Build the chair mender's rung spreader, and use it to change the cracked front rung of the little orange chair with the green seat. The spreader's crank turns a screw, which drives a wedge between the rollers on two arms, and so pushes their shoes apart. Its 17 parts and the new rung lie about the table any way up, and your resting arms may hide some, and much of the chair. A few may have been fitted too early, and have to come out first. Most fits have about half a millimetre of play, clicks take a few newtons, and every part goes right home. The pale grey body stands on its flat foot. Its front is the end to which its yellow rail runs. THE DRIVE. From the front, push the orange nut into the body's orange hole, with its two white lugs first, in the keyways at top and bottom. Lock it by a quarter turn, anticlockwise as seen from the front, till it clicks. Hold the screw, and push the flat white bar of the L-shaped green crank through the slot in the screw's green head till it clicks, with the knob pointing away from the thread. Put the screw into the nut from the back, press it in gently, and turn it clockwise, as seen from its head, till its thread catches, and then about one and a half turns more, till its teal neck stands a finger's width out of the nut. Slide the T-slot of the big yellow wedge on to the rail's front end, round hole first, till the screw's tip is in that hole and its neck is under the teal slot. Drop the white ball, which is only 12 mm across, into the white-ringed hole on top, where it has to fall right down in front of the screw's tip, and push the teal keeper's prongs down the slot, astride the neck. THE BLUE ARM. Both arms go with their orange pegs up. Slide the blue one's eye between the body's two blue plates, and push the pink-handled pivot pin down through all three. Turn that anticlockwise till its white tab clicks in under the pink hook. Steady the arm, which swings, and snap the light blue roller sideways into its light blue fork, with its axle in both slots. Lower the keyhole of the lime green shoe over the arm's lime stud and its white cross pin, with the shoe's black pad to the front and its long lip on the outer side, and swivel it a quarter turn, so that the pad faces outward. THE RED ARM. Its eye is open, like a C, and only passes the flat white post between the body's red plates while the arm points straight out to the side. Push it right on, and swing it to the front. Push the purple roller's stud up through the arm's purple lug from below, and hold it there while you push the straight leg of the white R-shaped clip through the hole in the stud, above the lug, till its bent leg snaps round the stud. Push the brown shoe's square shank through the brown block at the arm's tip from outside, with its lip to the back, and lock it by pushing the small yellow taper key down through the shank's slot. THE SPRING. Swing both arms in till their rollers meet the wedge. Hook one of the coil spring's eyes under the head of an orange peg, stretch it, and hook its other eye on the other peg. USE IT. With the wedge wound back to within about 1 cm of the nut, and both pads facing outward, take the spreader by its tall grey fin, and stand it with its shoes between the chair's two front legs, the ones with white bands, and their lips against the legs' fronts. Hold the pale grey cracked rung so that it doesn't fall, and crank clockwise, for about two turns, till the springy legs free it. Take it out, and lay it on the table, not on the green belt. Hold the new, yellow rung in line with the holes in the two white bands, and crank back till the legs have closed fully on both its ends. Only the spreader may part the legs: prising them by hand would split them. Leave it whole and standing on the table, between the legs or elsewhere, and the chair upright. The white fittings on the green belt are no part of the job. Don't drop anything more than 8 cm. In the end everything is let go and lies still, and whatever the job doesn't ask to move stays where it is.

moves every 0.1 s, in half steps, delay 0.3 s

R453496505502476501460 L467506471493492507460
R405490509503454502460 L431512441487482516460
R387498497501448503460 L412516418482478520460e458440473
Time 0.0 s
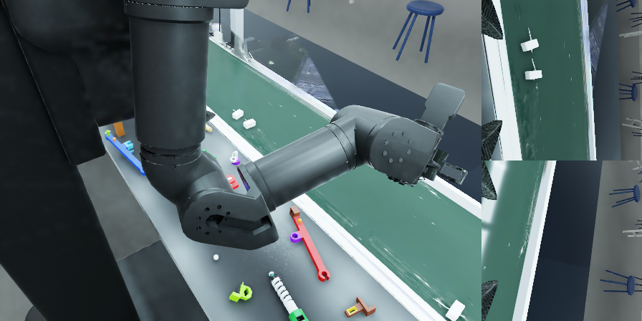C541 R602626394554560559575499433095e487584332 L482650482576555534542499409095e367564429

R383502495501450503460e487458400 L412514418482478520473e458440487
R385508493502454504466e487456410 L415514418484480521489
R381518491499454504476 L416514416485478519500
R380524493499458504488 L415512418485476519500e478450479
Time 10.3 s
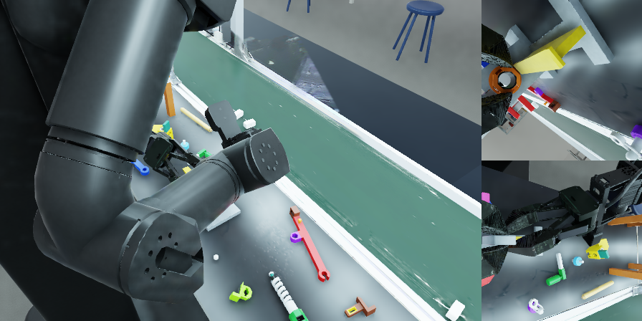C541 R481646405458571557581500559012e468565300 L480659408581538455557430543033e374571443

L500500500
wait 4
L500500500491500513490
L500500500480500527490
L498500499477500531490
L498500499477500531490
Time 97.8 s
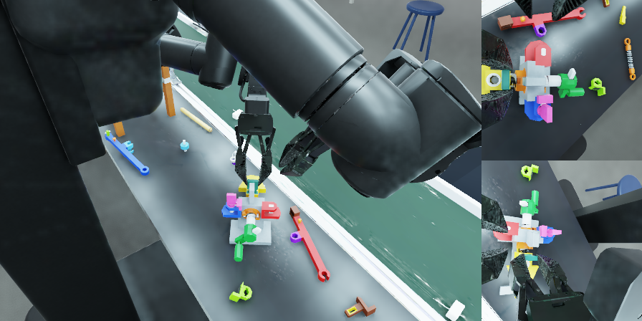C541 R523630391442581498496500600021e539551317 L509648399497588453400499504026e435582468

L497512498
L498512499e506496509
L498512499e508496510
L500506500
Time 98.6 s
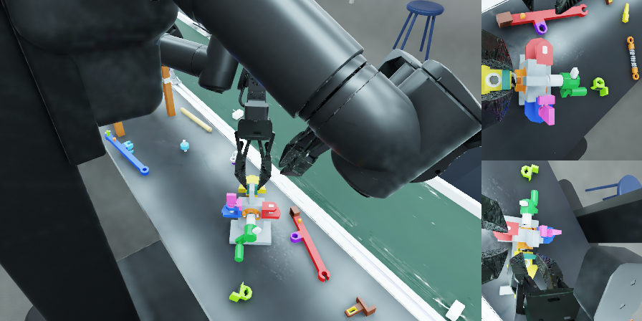C541 R523630391442581498496500600021e539551317 L508652398497588452400499504026e436582469

L498500499497500501515
L500500500498500499513
L501500503500500500506
hold
hold
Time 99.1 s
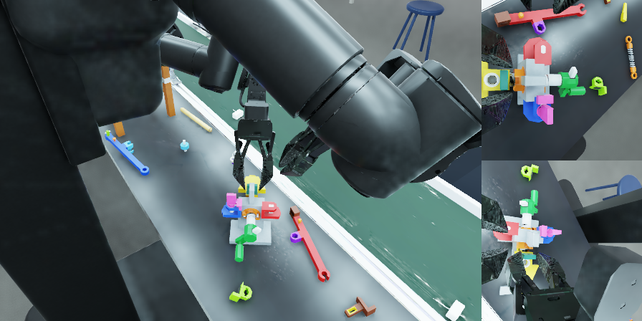C541 R523630391442581498496500600021e539551317 L508652398496588452400499505033e436582469

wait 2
L499474516
L499448531
L479450551497476505494
L452466559492456512494
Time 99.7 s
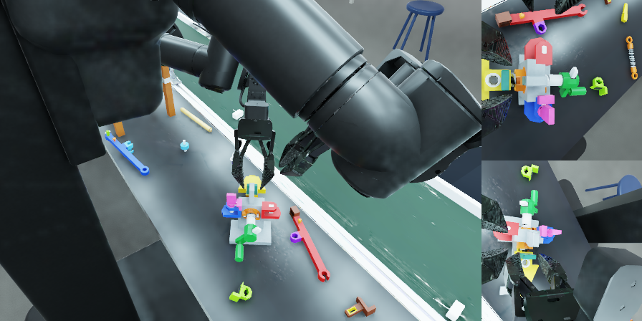C541 R523630391442581498496500600021e539551317 L508651398496588452400498505039e435582469

L419490562487444520495
L410496560486436522500
L402502565487434523500
L400500561486434522500
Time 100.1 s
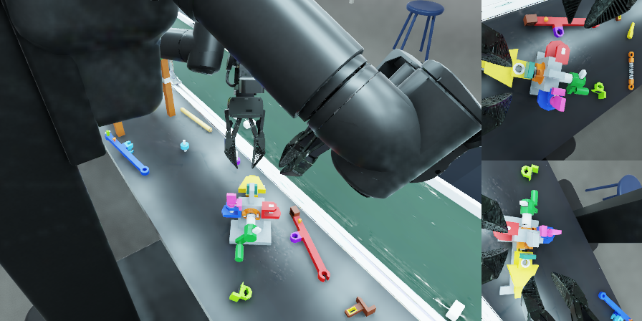C541 R523630391442581498496500600021e539551317 L502643409501586449402492484035e424581474

L401500564486436522500
L398502564486440522500
L398502564487446520500
L394500562487452520500
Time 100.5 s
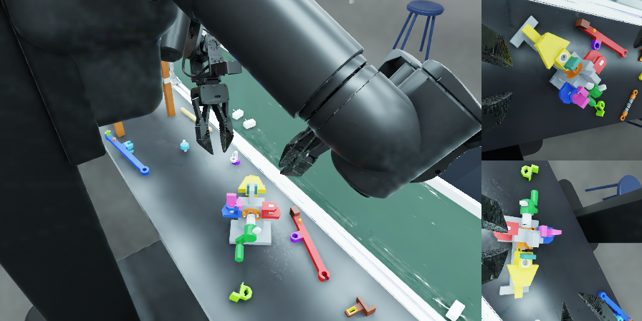C541 R523630391442581498496500600021e539551317 L484643423514582444421475443033e397577472

L394500559489462517500
L395500558491470511500
L389502552497482505500
L383506547503492502500
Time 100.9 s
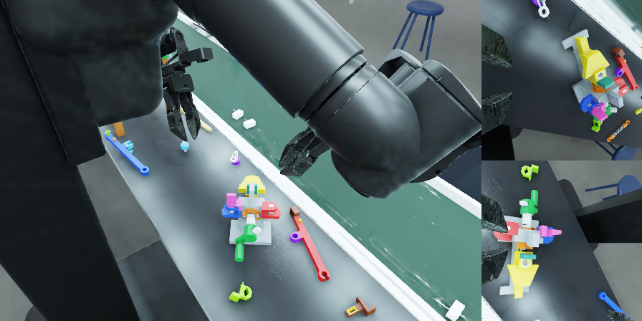C541 R523630391442581498496500600021e539551317 L465642435524579443450460423033e373567462

L379518538516506501500e434402480
L380530533526516500500e443398491
L381542525539528502500
L383554521549532501500
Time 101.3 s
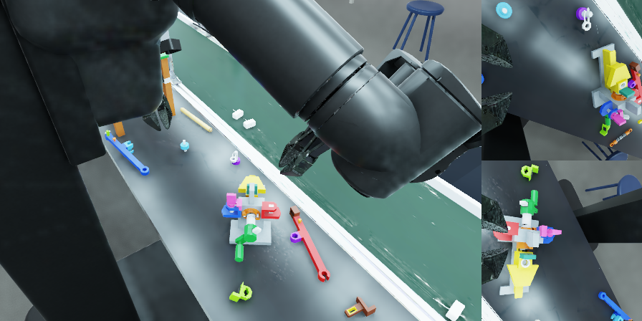C541 R523630391442581498496500600021e539551317 L445643446529579446457461419033e358552454

L389556508552536501500
L388558503551536502500
L431534488527520503500
L469510482502506504500
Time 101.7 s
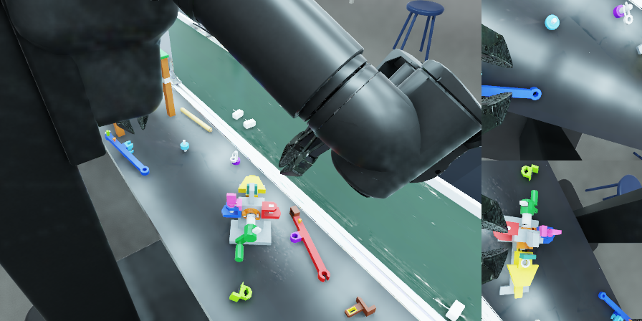C541 R523630391442581498496500600021e539551317 L424652455523593471441490420033e349535453

L498500496
hold
hold
hold
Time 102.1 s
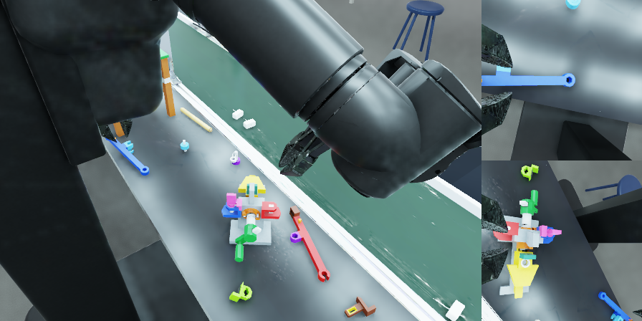C541 R523630391442581498496500600021e539551317 L413658454519597485431502427033e347528451

R492500502502498501500e496506499
R473504504e483520496
R451508506504498505500e463538490
R430512504504500508500e443552484
R425514498504504508500e424558477
R426512489503510507500e411554468
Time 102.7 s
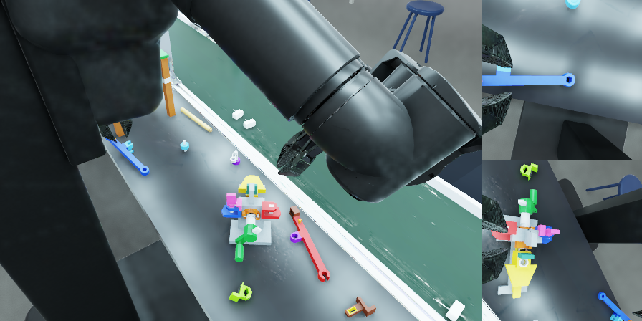C541 R521631392442581499496499600021e536553316 L413658454519597484431502427033e347528452

R436512477498514506500e407544463
R447512468497514505500e412532463
R462510468495514504500e424520469
R475506476496510502500e449510479
